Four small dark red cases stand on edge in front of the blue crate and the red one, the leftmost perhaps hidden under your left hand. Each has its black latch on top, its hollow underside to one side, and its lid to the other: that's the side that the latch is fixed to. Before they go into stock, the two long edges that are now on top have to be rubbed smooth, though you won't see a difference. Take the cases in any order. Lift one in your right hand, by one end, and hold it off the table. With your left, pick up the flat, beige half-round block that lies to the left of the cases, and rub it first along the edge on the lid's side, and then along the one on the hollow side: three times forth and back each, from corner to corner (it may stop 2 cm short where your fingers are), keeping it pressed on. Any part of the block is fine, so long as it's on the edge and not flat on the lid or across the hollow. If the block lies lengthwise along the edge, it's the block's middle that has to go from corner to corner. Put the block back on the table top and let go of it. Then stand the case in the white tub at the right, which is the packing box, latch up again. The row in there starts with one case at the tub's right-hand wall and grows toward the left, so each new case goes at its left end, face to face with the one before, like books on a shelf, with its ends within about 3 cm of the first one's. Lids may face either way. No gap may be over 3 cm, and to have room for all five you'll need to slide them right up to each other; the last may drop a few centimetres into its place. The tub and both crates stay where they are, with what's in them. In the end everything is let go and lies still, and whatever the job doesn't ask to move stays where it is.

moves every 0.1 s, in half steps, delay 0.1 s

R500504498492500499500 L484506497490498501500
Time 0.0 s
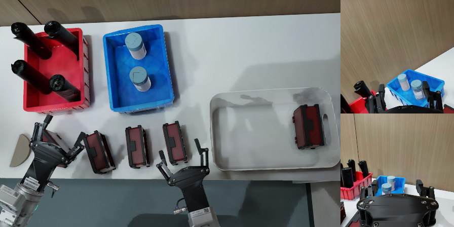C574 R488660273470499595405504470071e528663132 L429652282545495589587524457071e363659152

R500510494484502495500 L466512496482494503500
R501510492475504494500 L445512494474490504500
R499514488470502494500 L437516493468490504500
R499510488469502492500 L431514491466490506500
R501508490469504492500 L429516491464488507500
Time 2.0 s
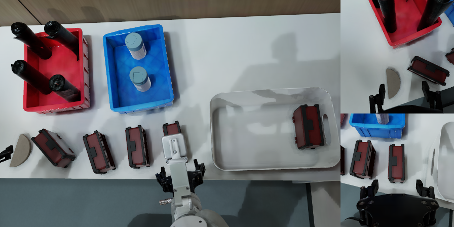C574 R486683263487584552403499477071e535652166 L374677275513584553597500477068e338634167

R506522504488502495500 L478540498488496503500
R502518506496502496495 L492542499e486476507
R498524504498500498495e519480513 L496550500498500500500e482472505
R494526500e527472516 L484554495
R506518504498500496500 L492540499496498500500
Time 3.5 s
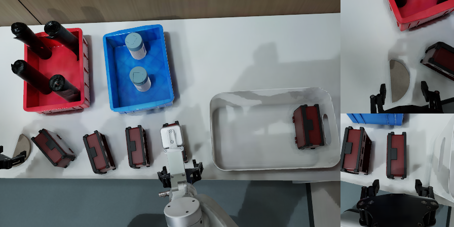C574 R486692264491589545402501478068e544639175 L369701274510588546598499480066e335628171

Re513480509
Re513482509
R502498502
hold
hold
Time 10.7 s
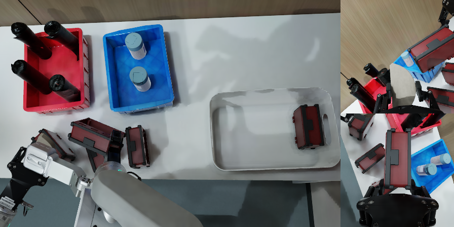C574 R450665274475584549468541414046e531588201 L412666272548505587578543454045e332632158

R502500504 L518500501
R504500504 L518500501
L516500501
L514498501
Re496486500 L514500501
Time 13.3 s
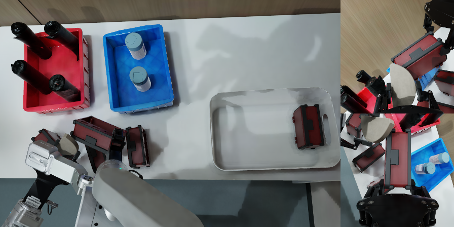C574 R451665275476584549468541415046e531586201 L426668272547504588578545457046e339639162

L576496468496500498500
L560498474494498500500
L547498479
L512500495496498500500
L484504507
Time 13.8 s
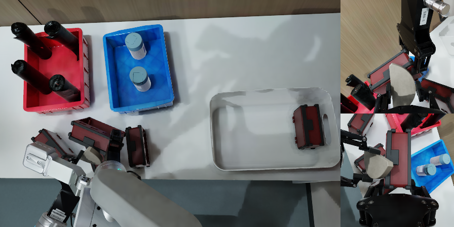C574 R450664274476584549469541414046e530586201 L439667266545507589578545456046e344643164

L453504521496496502500
L436504529496496502500
L428504533496494502500
L428506533496494502500
L444504526496496502500
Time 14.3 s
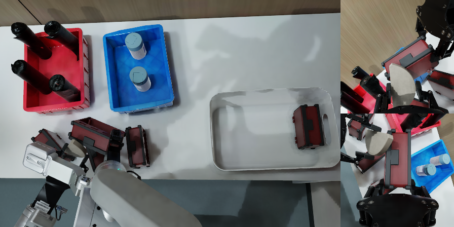C574 R450664274476584549469541414046e530586201 L427668271543511590579544457046e340640163

L455502521496496502500
L490500505498496502500e504506494
L518498495498496502500e512516497
L553498478496498500500
L568494473
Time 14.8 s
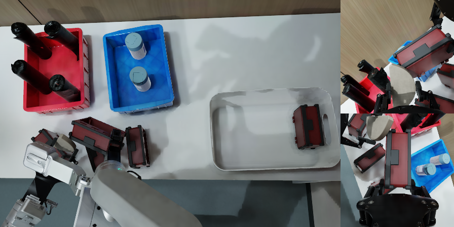C574 R450664274476584549469541414046e530586201 L423669273538515591579545459046e339639162

L551496478
L547498481498500498500
L556500476496496500500
L553498478
L537498483
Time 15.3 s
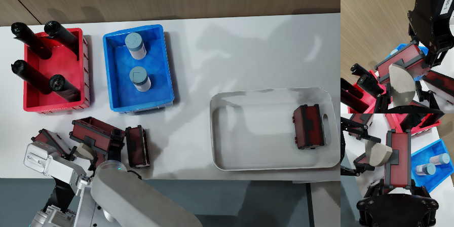C574 R450664274476584549469541414046e531586201 L436668268537517591580545460046e345644164

L527500488498498500500
L512502495496498500500
L488502507494498500500
L455506521494496502500
L436504529496496502500
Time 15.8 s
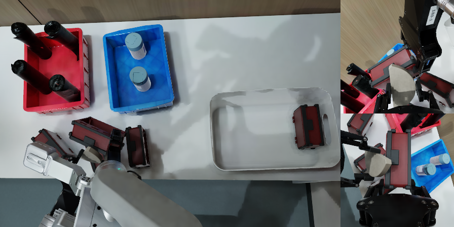C574 R450664274476584549469541414046e531586201 L437668268535520591580544459046e347645164

L455502521
L455502521498496502500
L446504524496496500500
L440504526496494502500
L457504521496496502500
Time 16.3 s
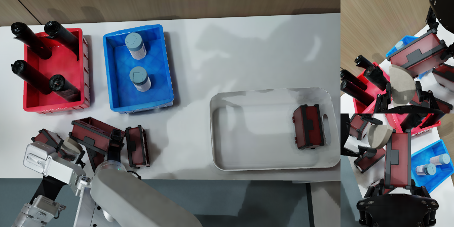C574 R450664274476584549469541414046e530586201 L424669273532523592581544461046e342642163

L494502506496496502500
L516498495e516518499
L553494480498498498500
L570496471
L551496480
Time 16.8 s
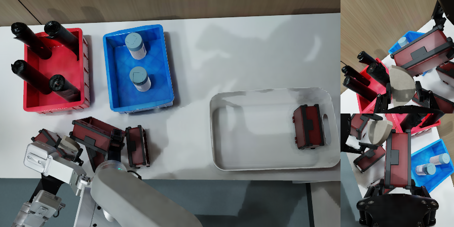C574 R450664274476584549469541414046e531586201 L426669273528526592581545463046e344643164

L549498478496500500500
L556498476
L553496480
L535496487498500498500
L529498488
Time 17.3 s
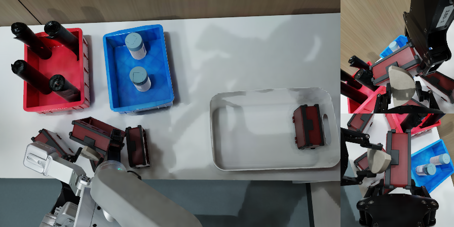C574 R450664274476584549469541414046e530586201 L437668268526528592581545463046e351648165

L514498495496498498500
L486502507494496500500
L455504521496496502500
L438504529496496502500
L451504522
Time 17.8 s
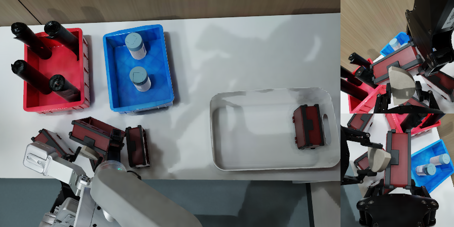C574 R450664274476584549469541414046e530586201 L435669269525531592582544463046e351648166

L459502519
L461504519498498500500
L453504521
L473502514498498500500
L477504512496498500500
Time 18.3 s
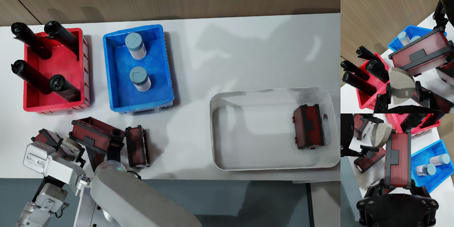C574 R450664274476584549469541414046e530586201 L424669274522533592582544464046e346645165

L479502512
L475502512498496500500
L486502507
L492500499
L489500493
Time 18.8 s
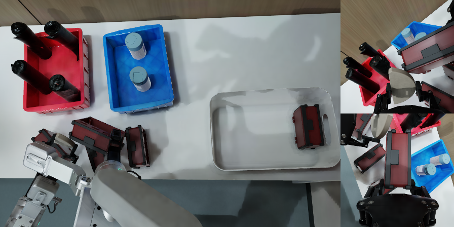C574 R450664274476584549469541414046e530586201 L420670276521534592583544465045e345643165

L487500489
L489500489
L491498491
L496498494
hold
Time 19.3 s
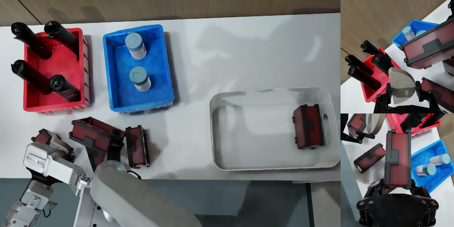C574 R450664274476584549469541414046e531586201 L418669274521534592583544465045e342642163

hold
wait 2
R500502500504498498490 L496504502499500492500
R500502502510498497490 L492504505501500482500
R500504502516496495490 L484508505498500472500
R500506500518494495490 L482510503496500468500
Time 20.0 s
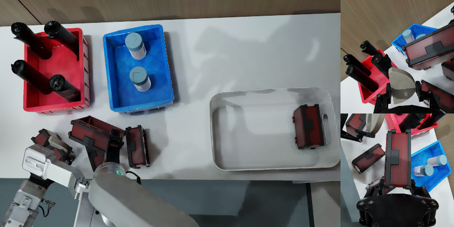C574 R450664275476582553470546416046e531586201 L418669274525532592587535464045e341642161

R498506498520494493490 L476508502492500467500
R500506500522494492490 L478508498488502467500
R498506498524492492490 L476502498486500469500
R498508498524494492490 L478500500484500469500
R498508498523494490490 L482492499482500471500
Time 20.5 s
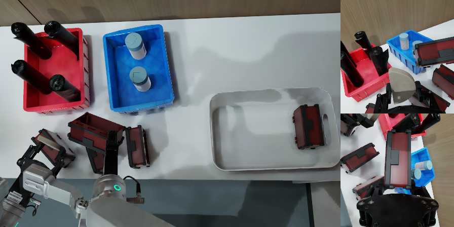C574 R449664276478570569479565427046e532589201 L413670274537532587592500461045e338641156

R498508498523492490490 L482490501480496473500
R496508498525492490490 L490484501478494476500
R496508496525492492490 L494480500476494476500
R496510494525492490490 L498472504474490478500
R496508498525492490490 L501468508473488482500
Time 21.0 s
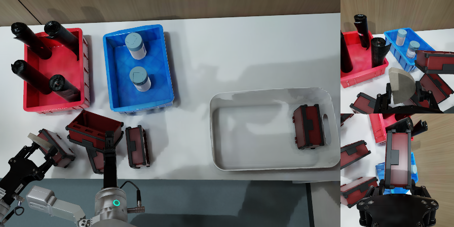C574 R449665276479555581488580442046e531593202 L410668274540541582591474469045e337640155

R496510496525492490490 L511462511475488484500
R498508496525492492490 L511462515473484488500
R496510496523492490490 L517462513473484490500
R496508498525492490490 L519458511473484492500
R496508498525492490490 L517462511474482498500
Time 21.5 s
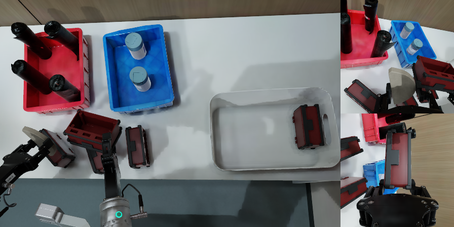C574 R448665276477537590498593462046e529599202 L411661275533559574591458492045e344643164

R500510498522494492490 L519464513476484500500e557504566
R500506498514496495490 L519472511486492499500
R500506498512498495490 L515482513488494501500
R498502500514496495490 L511492513484492503500
R498506498512496495490 L517490515484492503500e512464551
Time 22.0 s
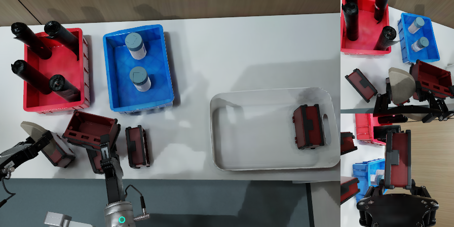C574 R447666276474522594506597478046e527603203 L414656277524573564591460512045e354642178

R500502500510496497490 L515492511488494503500e497456544
R498502500512496497490 L503486508488494507500
R498502500514496495490 L504486500484494507500
R498506498508498495490 L508486501490496503500e471428536
L491488509
